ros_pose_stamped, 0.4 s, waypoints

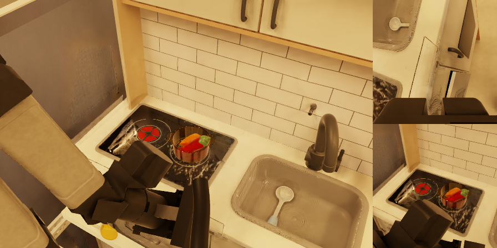R 238 -74 57, 51 -36 -78, -86 -21 -46, 0. Camera -87 -303 667, 64 37 -67, 50 -87 0
pose: {position: {x: 0.2378, y: -0.0742, z: 0.0566}, orientation: {x: -0.706, y: 0.625, z: -0.329, w: 0.037}}
gripper: {position: 0.0000}

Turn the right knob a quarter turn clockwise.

pose: {position: {x: 0.2336, y: -0.0726, z: 0.0360}, orientation: {x: -0.715, y: 0.623, z: -0.316, w: 0.027}}
